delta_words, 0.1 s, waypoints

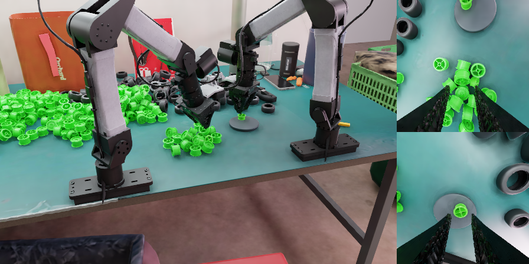R 149 493 1071, -2 100 2, 62 0 79, 38. L 9 479 940, 23 92 31, 67 8 -73, 46. Camera 547, 0 48 88, 100 0 0

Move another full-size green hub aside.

R left 10 up 87 away 18 tipaway 14 cw 4 tipleft 21 open 5 L right 9 down 22 away 11 tipaway 1 close 1
